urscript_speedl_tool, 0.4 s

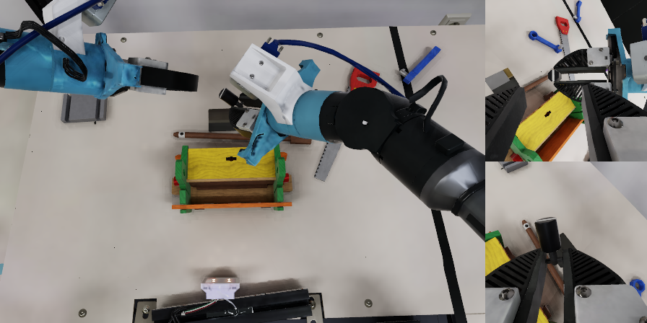R 1 470 262, -54 70 46, 56 -12 82, 15. L -85 391 256, 78 57 25, 61 -62 -49, 53. Camera 619, 0 94 34, 100 0 0

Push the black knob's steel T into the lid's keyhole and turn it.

speedl(in_tool([0.027, -0.017, -0.001, 0.00, 0.07, -0.07]), a=5) # right
rq_move(255) # right
speedl(in_tool([-0.001, -0.002, 0.003, 0.01, 0.00, -0.02]), a=5) # left
rq_move(115) # left
